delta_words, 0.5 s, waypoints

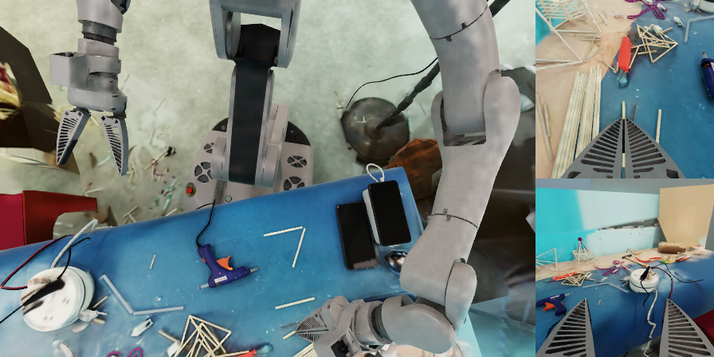R -361 585 151, -16 38 -91, -98 2 18, 119. L 79 745 -205, -50 82 -28, -47 1 88, 0. Base. Camera 765, 0 98 21, 100 0 0

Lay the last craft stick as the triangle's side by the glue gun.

R close 1 L right 1 up 14 away 1 tipaway 0 open 1
